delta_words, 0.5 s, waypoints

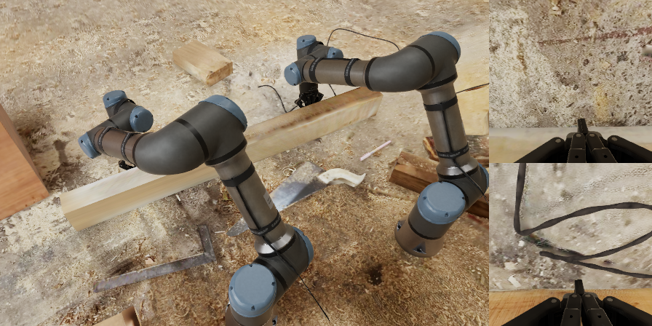R 268 1116 1198, 14 95 -26, 90 -1 44, 0. L -376 1114 878, 13 96 -26, 89 0 45, 0. Camera 1147, 0 77 64, 100 0 0

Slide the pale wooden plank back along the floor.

R right 4 up 6 near 7 tipaway 0 L right 4 up 4 near 6 tipaway 0 open 1
